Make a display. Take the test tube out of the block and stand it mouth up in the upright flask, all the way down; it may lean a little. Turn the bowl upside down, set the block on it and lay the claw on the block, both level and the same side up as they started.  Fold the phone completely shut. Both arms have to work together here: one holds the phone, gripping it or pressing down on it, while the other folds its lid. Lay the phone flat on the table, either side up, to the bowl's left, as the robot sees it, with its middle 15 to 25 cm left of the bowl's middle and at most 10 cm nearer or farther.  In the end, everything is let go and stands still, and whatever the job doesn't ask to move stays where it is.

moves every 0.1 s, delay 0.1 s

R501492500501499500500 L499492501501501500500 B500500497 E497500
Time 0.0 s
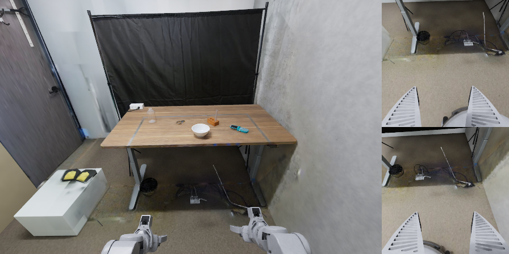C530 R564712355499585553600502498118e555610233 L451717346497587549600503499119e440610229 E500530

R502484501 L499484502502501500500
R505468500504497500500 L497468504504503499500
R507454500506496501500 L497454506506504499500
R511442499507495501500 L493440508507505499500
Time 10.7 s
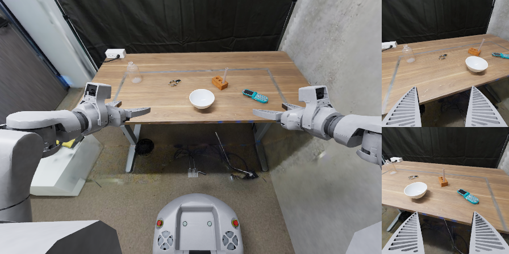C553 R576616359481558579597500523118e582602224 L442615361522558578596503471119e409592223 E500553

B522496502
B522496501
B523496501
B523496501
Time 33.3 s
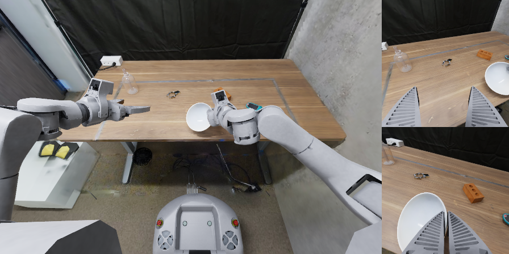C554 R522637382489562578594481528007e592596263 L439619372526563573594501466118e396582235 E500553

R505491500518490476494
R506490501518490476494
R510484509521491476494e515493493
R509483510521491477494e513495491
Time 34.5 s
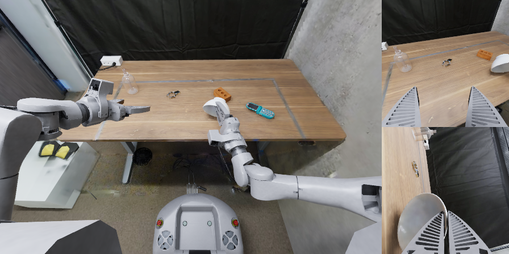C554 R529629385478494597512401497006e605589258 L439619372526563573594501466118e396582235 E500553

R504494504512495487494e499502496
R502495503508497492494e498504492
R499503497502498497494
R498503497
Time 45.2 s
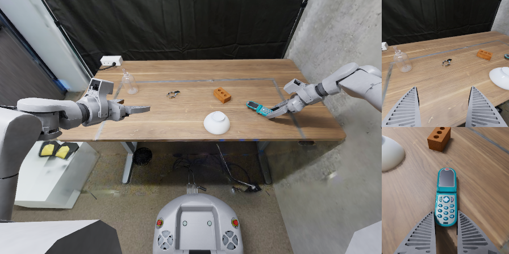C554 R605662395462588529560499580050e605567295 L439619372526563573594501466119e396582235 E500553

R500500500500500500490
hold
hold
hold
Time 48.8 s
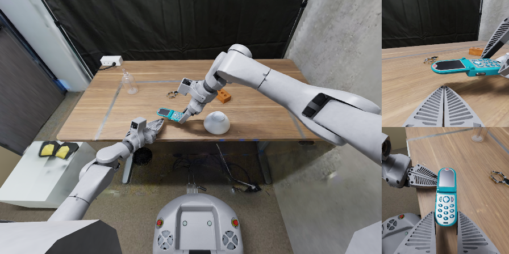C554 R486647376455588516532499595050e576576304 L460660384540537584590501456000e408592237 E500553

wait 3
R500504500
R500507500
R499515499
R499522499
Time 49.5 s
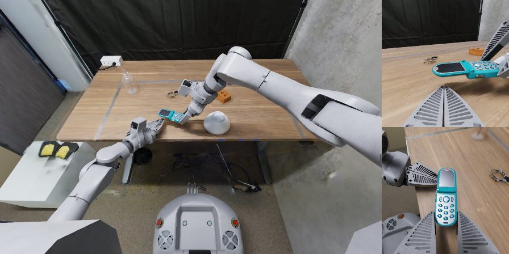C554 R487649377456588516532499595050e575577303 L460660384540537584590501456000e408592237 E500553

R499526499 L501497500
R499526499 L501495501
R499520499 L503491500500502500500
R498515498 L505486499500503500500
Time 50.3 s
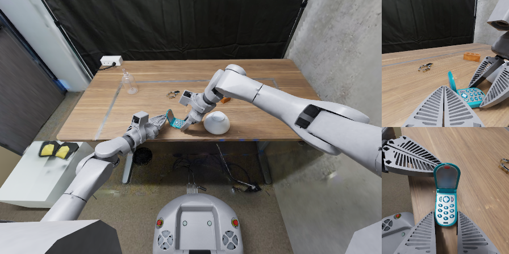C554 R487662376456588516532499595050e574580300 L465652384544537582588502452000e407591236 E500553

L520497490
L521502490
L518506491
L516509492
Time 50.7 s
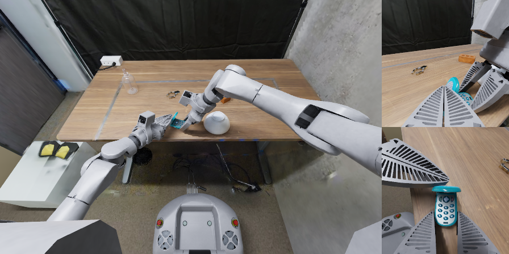C554 R487662376455588516532499595050e574581300 L474649381544537582588502452000e408591234 E500553

L511508494
L507506496
L502505497
L500504498
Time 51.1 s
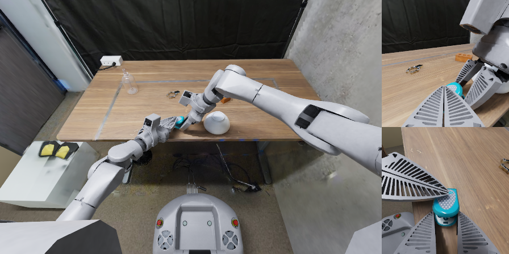C554 R487662376455588516532499595050e574581300 L478651379544537582588502452000e410593233 E500553

L499503499
L499503499
L499503499
L499503499
L500502499
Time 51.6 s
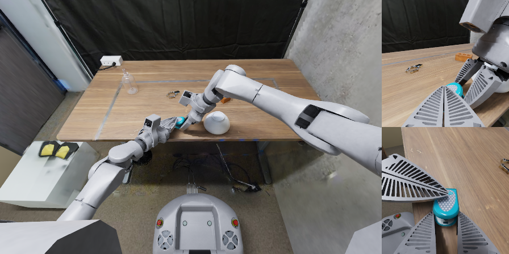C554 R487662376455588516532499595050e574581300 L478651379544537582588501452000e410593233 E500553

hold
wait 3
R500500500500499500525
R500499500500499500525
R503496499500500500517 L501500499
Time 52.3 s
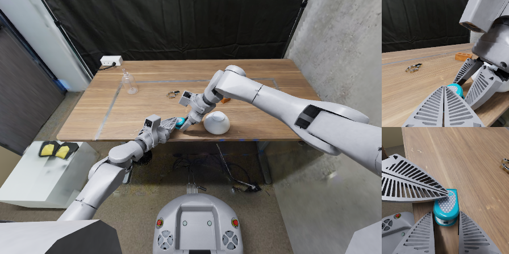C554 R487662376455588516532499595058e574581300 L478652379544537582588501452000e410593233 E500553

R505494500 L502500499
R512486498 L505502498
R518478494 L507504498
R524468497500502501500 L508507497
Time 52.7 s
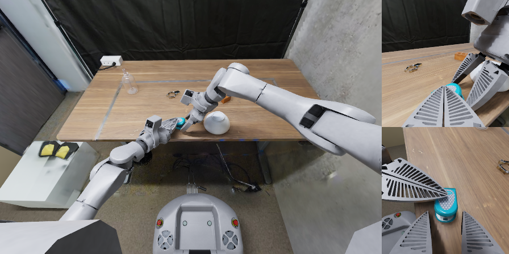C554 R489658375456588516532498595073e577580300 L479653378544537582588501452000e411593233 E500553

R529461502500504502500 L507508498
R534461515501507503505 L504506499
R538464527502511504505 L501504501
R544474537503515505507 L500503501
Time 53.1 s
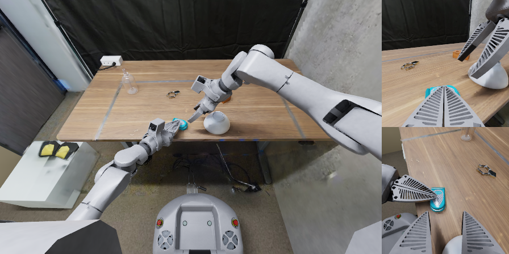C554 R501642380454586522539498592075e586577299 L482655377544537582588501452000e412594233 E500553

R548485543504517505505 L500503500
R550497545503517506507 L499497500
R549503546503518507506 L499492500
R549512547504518507508 L489480499498499501514
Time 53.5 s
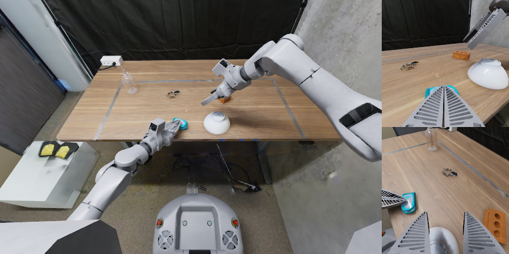C554 R521635401454580539561496579083e591577296 L482655377544537582588501452000e412594233 E500553

R546519545503517507506e497508493 L479470498497497501511
R541525541503516506500e493507496 L466463495494496503540
R539525541504516506500 L456461492491496504540
R526523529502511505500 L449459492490496505540
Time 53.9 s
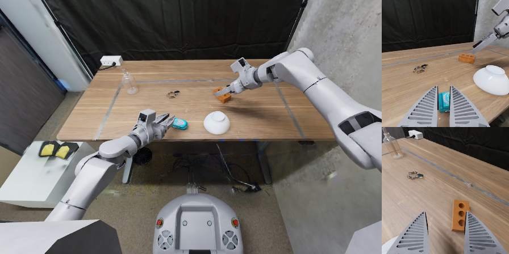C554 R540641421460573556579497561088e589580294 L470642377539543581590501457035e407590229 E500553

R517519519501508504500 L446459492490496505540
R509508512501504503500 L449460493490496505540
R503503505 L453462494491496505540
L465471496494497504532
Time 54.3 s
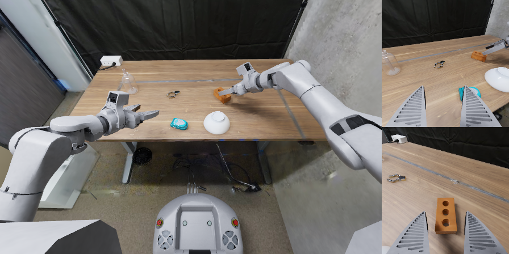C554 R547648428462570560585500553088e586582295 L447626373529558576593501464095e400584230 E500553

R498498501 L476479497496498502517
R498497501 L489488498498499501506
R498497501 L497494500
R499497501 L501497499e493492500
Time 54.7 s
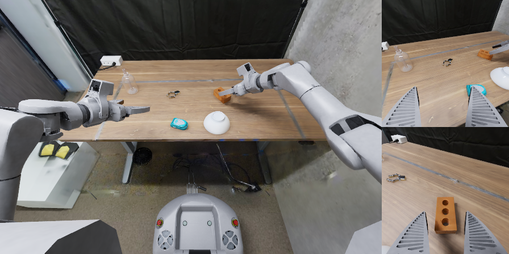C554 R547648428462570560585500553088e586582295 L438620372525563574594502467118e397582234 E500553

L501498499e493492500
L497500500
hold
hold
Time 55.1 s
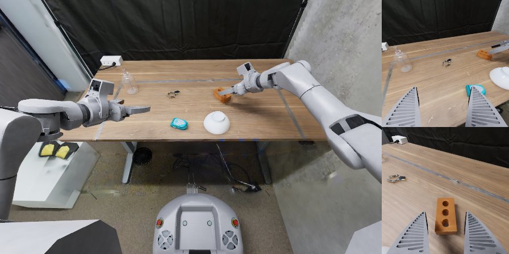C554 R547648428462570560585500553088e586582295 L439620372525562574594502466118e396581234 E500553

hold
hold
R498502504
R497505507
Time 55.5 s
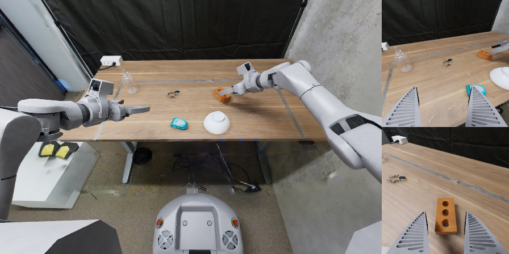C554 R547648428462570560585500553088e585581295 L439619372525563574594502466118e395580234 E500553

R493511513
R490516519
R487518520
R487518520
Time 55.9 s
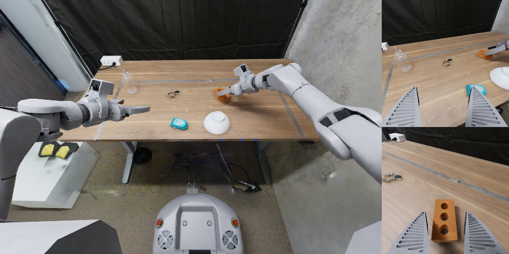C554 R545654434462570560585500553088e579579300 L439619372525562574594502466118e395580234 E500553

R489514514
R491509509
R495505504500500500492
R497503501500500500492
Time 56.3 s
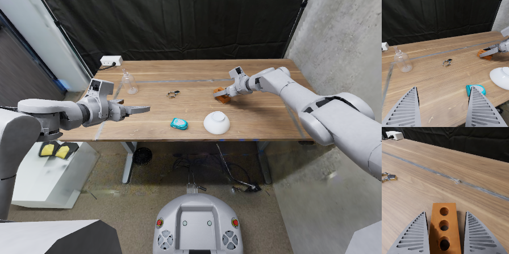C554 R542659438462570560585500553088e570575306 L439619372525562574594502466118e395580234 E500553

R499501500500499499484
R499502499500499499484
R499500500500500500484
R500501499500500500484
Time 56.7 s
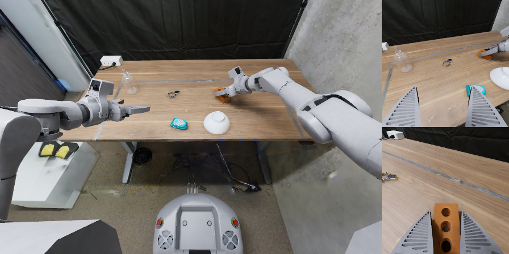C554 R541660439462570560584500554066e569574307 L439619372525562574594502466118e395580234 E500553

R500502499500500500484
R501502499500501500484
R501503499500501500492
R502502499500500500492
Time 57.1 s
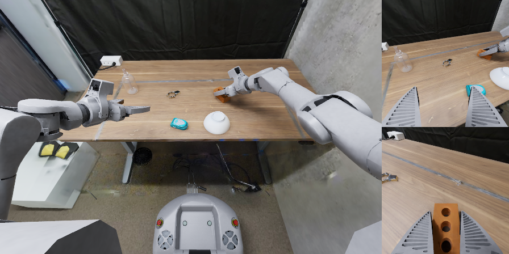C554 R540659439461570561584500554065e569574307 L439619372525562574594502466118e395580234 E500553

R502502499500500500492
hold
hold
R502496498
R503492497
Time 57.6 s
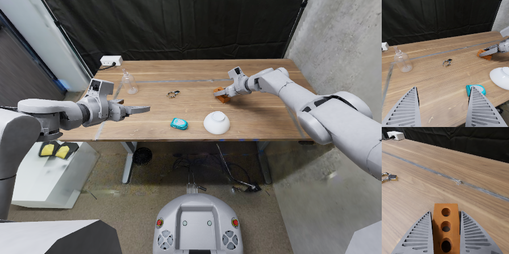C554 R541659438461570561584500554065e570575306 L439619372525562574594502466118e395580234 E500553

R500481489
R498473481500499500490
R494470467499497500490
R492469458499496500490
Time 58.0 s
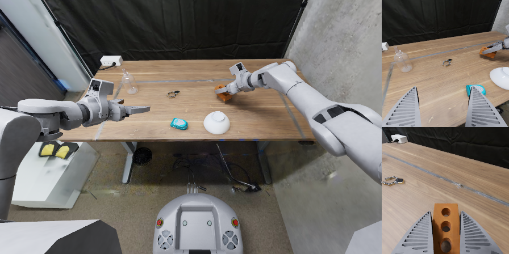C554 R541652435461569561584499554065e577579301 L439619372525562574594502466118e395580234 E500553

R487471446500494500490
R484476438500494500490
R481487431499493500490
R479494427498492500490
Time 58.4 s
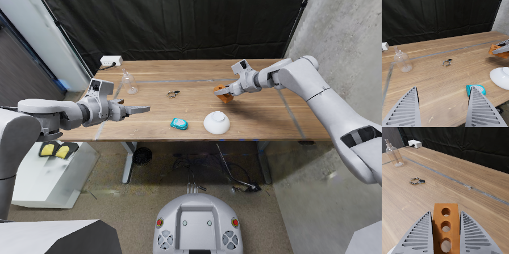C554 R535637413457569558580499561065e591585286 L439619372525562574594502466118e395580234 E500553

R482502436498494499490
R484507445499495499490
R488507462499496500490
R492507476499497501490
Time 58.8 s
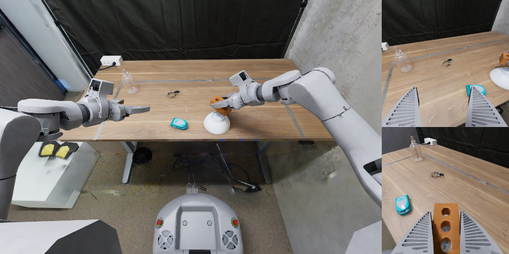C554 R529636390453570554575499567065e597589273 L439619372525562574594502466118e395580234 E500553

R496503490
R496500495
R496498498
R496498499
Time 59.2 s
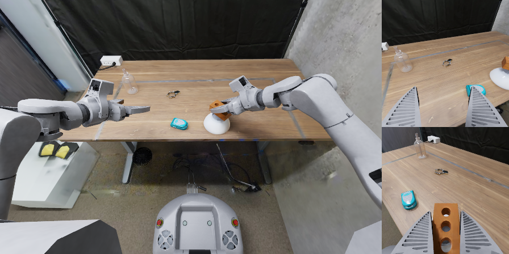C554 R528638386452570553574499568065e599590269 L439619372525562574594502466118e395580234 E500553

R497498499
R497498499
R497499499
R498499499
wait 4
R499502500
R499505500
R500511500
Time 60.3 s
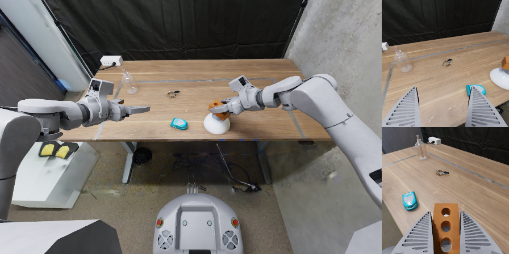C554 R527637386451569553573500568065e599590269 L439619372525562574594502466118e395580234 E500553

R500515500
R500515500
R500513500
R501509500
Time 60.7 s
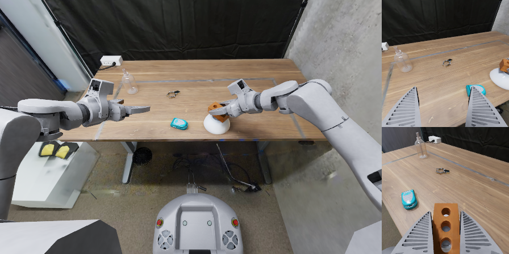C554 R527641386451569553573500568065e598591268 L439619372525562574594502466118e395580234 E500553

R502505500
R501504500
R501504500
R501503500
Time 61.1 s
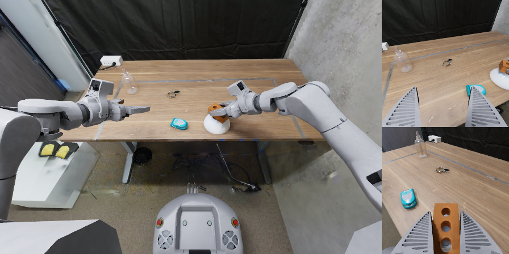C554 R527643386451569553573500568065e598591267 L439619372525562574594502466118e395580234 E500553

hold
hold
R501501500500500499536 L503502508500501500500
R501501500500500500536 L505504515
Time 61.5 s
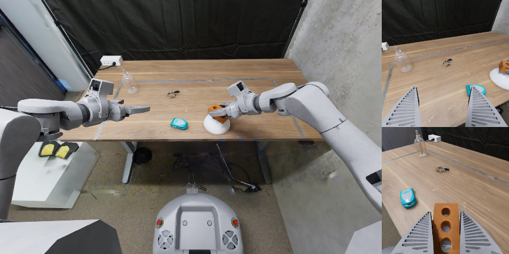C554 R527643386451570553573500568071e598591267 L439620372526563574594502466118e395580235 E500553

R502498499500500500522 L511509532500502500491
R504494498 L514514545500503500491e492491544
R509485492 L516516558501504501485e494488554
R512479487 L517520565502504501490
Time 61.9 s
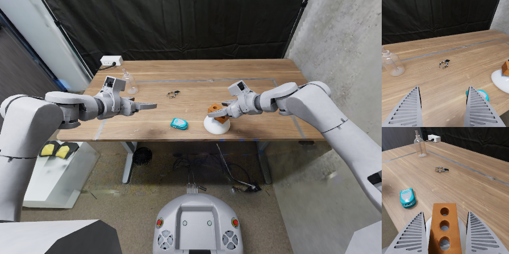C554 R528641386452570553573499568097e599591267 L446627385529564571592500462106e394579249 E500553

R523474485499501500500 L518519569503504500485
R533470485499502499500 L519519569502504500489
R547472489498503498500 L519520566502504500491
R556475492497504499500e532474491 L521519565502504500500
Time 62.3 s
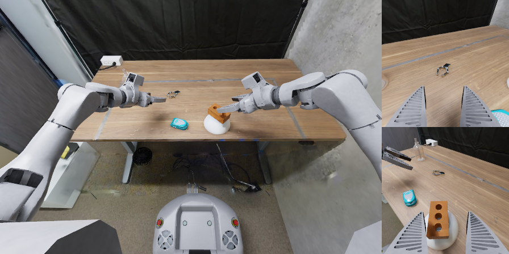C554 R540629382453570554575499566097e606586264 L454641409534564569590501455086e398577272 E500553

R564480497498506498500e534471488 L518517552502503500500
R570485500498506497500 L516513541502502499500
R564492499497505498500 L512510523
R559496499498505499500 L508505511
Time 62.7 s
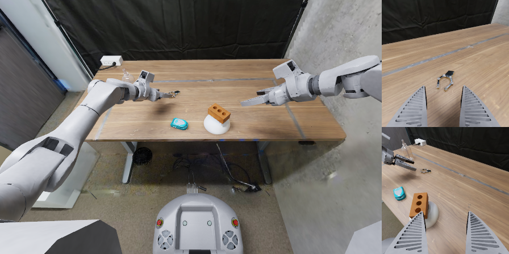C554 R566620382459572556580499560097e617576260 L460650427536563568588501452083e407574289 E500553

R542499499498504500500 L504502504
R529503498498503499500 L503501501
R515500500 L503499501
R505500500 L503500500
